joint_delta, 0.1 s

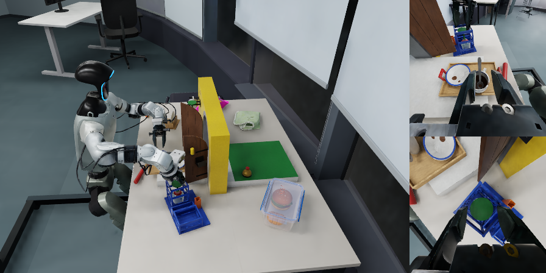R joints -79 -82 73 18 45 27 64, 324 -250 117, 25 37 -90, 85 -53 1, 49. L joints -43 42 -26 -22 -34 42 -53, 247 -25 121, 1 -90 -43, -100 0 -1, 26. Camera 367 -1108 909, 6 82 -57, 100 -8 0

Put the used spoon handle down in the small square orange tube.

R503498500500500498501510 L500500500500500500500499
